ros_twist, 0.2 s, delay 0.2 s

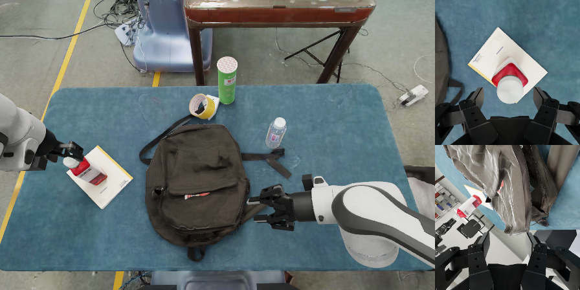R 316 -127 174, 2 88 -48, -70 -33 -63, 50. L 470 418 208, 1 0 -100, 0 100 0, 68. Camera 222 -31 861, 39 1 -92, -2 -100 -2

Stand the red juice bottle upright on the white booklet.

right_twist: {linear: {x: 0.000, y: 0.000, z: 0.000}, angular: {x: 0.00, y: 0.00, z: 0.00}}
right_gripper: {position: 0.050}
left_twist: {linear: {x: 0.003, y: 0.000, z: -0.009}, angular: {x: 0.00, y: 0.03, z: 0.01}}
left_gripper: {position: 0.068}
